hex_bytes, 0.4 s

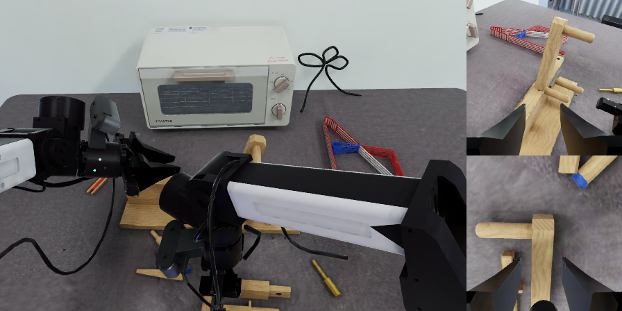R -14 570 298, 0 100 0, 7 0 100, 35. L -109 439 444, 88 37 29, 37 -14 -92, 32. Camera 606, 0 69 73, 100 0 0

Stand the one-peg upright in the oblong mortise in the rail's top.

8017FD81E7FE806809A58800800800800800800A1D
